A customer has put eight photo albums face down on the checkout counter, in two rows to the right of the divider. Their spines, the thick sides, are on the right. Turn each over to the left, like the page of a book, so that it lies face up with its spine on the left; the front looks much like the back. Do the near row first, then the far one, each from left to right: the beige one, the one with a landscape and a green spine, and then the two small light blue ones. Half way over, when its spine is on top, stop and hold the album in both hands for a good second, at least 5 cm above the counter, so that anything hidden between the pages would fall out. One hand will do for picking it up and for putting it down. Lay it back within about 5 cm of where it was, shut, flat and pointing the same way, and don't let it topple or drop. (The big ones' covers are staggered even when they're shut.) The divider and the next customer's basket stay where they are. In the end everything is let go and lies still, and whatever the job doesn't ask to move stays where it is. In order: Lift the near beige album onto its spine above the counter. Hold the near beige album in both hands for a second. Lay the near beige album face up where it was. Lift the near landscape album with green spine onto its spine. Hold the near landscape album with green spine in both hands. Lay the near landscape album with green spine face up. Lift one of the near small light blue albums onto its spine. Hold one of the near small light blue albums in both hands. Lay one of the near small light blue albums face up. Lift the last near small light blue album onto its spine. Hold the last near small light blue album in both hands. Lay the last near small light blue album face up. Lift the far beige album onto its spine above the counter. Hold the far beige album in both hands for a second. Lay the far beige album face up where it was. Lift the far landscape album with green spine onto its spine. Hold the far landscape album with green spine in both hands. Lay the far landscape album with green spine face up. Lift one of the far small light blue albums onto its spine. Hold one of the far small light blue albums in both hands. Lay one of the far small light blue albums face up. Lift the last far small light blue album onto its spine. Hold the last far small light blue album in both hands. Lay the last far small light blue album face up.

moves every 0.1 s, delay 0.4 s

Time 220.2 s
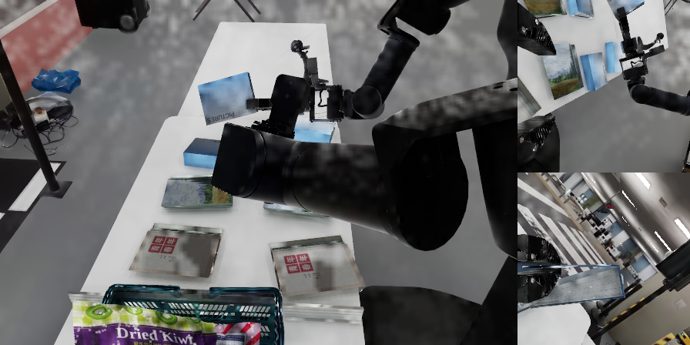C539 R492650516401508510513557581002e604586517 L520622410536560571589500455081e547546305

R542505451508477508498e502509493
R541505453508477508498e499510492
R540505450509476508498
R539503451509477509498
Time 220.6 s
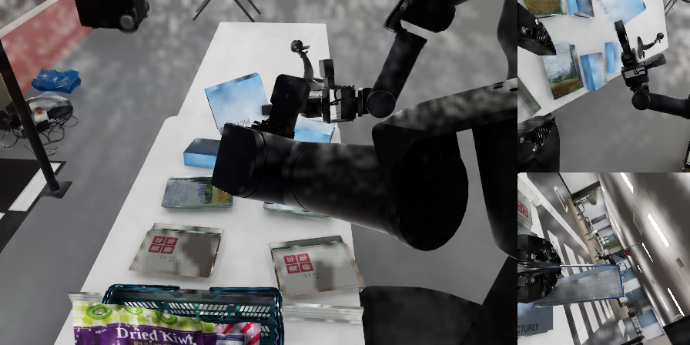C539 R506648497404497474474537589002e607587517 L520622410536560571589500455081e547546305

R540504452508477508498
R541505452508477508498
R540504452508477509498
R539503451508477509498
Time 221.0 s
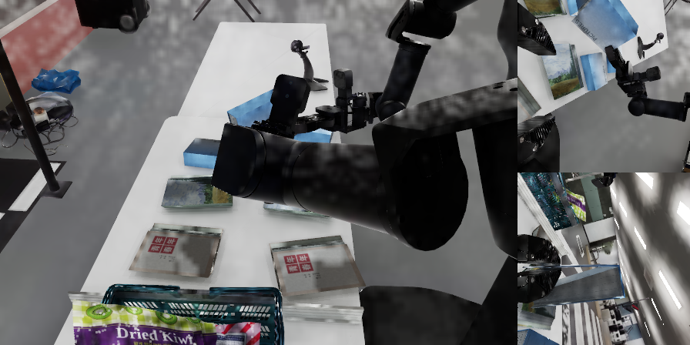C539 R520649479417491445445524580002e608590514 L520622410536560571589500455081e547546305

R539503452508477509498
R521501474505487505498
R503500494501497502498
R497499502
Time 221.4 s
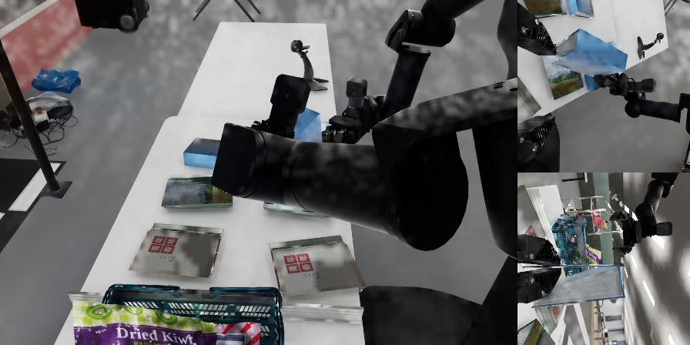C539 R538650458442490419419507558002e607594511 L520622410536560571589500455081e547546305

R500500500
hold
hold
hold
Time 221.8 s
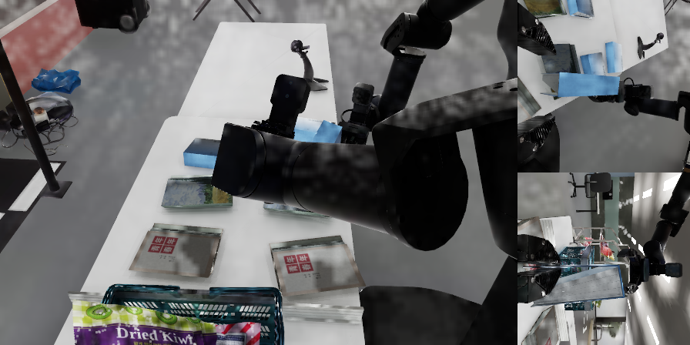C539 R545651448456491411410499544002e604595509 L520622410536560571589500455081e547546305

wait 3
L505509511
L510518522
L511517518
L509518517
L509521521
Re507499502 L510517518
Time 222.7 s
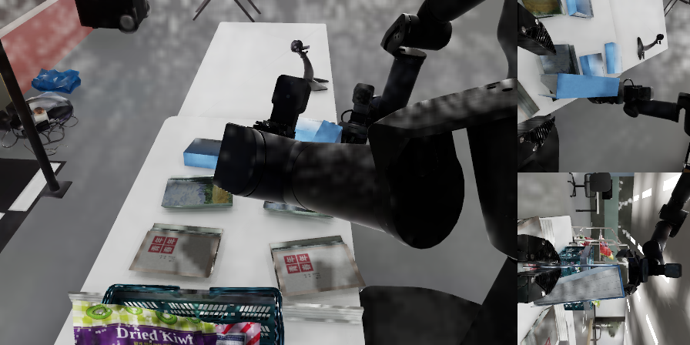C539 R545651448456491411411499545002e604595509 L521624413536560572589500455081e546547307

Re508500502 L509517517
R498499502 L509521522
L510518518
L504510508499499500460
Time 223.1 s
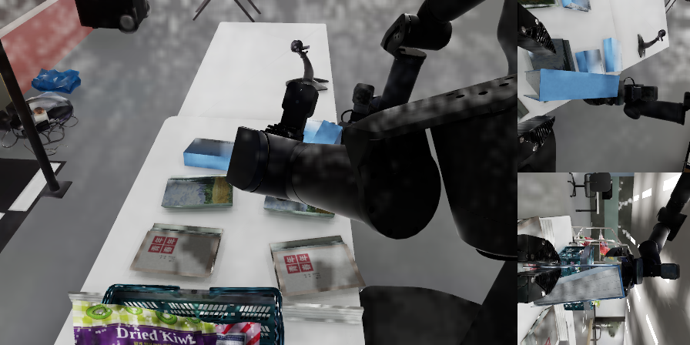C539 R545651448456491410410499544002e605595509 L527632422537559572589500454081e543552314

L499505502499499501460
L501503502500500500460
L502502502500500500476
L501501501500500500485
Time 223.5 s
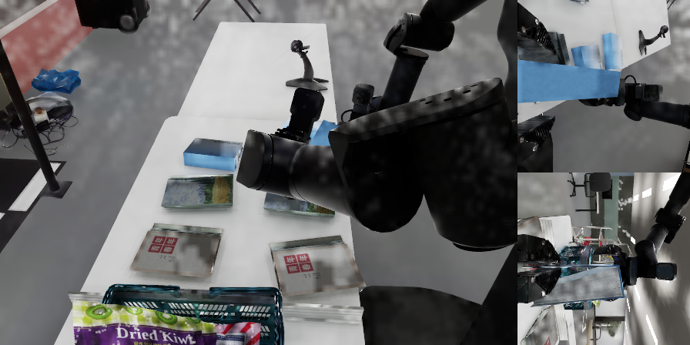C539 R545651448455491411411499545002e606596509 L529637429536560572589500455077e542555318

L501501501500500500485
R500499500500500500514 L501501501500500500485
R500499501500500500507
R504501509500500500505
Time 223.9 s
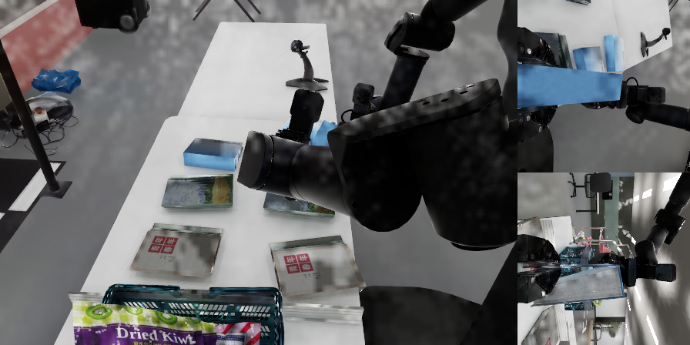C539 R545651448456491411410499545002e606595509 L529638429536560572590500456047e542556319

R508502517 L502500501
R508499520504500498540
R508495518506500496540 L499499499500500500486
R500483514511500494540e502451541 L498499499500500500487
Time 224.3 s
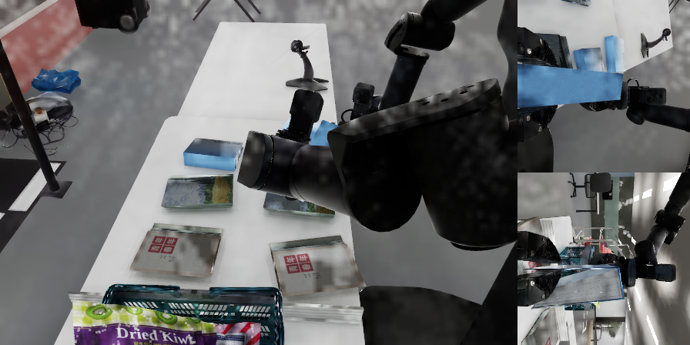C539 R546651449456491411410499544008e607595510 L529639430535560572590500456047e542556319

R495474505514499493540 L499499500500500500487
R489465506516499494529 L498499500500500501488
R490464501515499493518 L499499500500500500488
R488474491510500495507 L500499500500500500488
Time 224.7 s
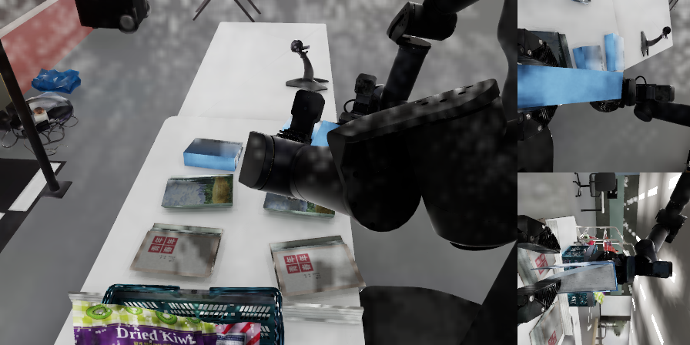C539 R548649455455498411411500545041e608587516 L530639429536560571589499455044e542556319

R487486482506500497500
R493495484503499498500
R494499489
R495505490
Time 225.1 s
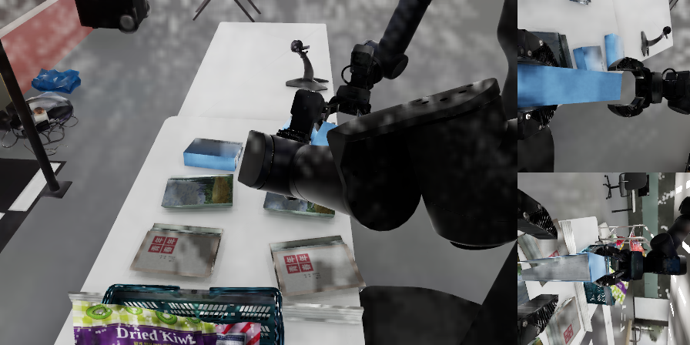C539 R543637457456523413411499545075e611561531 L530639429536560571589500455044e542556319

R496505489
R496504492
R497504494
R498504494
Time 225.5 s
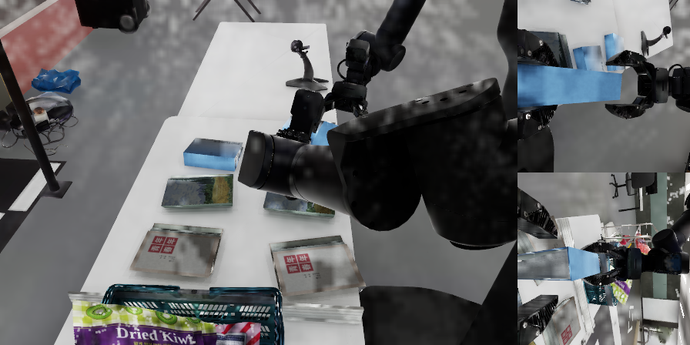C539 R540636450457526413410500544075e611557532 L530639429536560571589500455044e542556319

R499504495
R499504496501500500460
R498504497501500500460
R499503498500500500460
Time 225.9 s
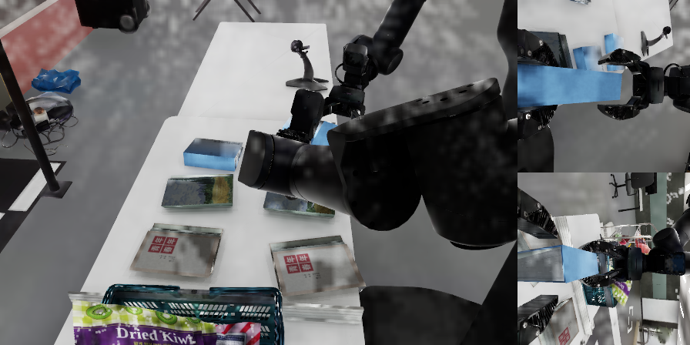C539 R538636447457526413410500544075e609559531 L530639429536560571589500455044e542556319

R499503499500500500478
R500503500501500500488
R501502500501500500488
R501502500501500499488
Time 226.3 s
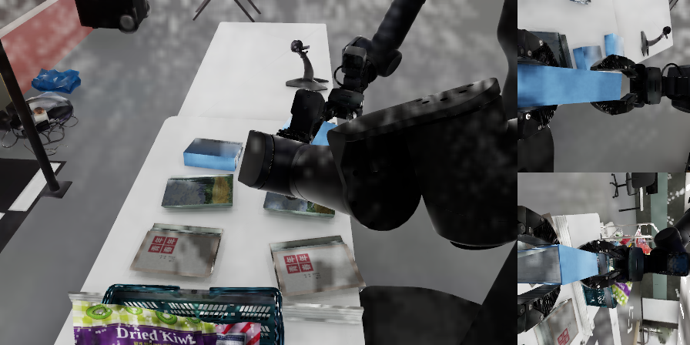C539 R538637445457526413410499544045e609560531 L529639429536560571589500455044e542556319

R501502501
R501502501
R501502501
hold
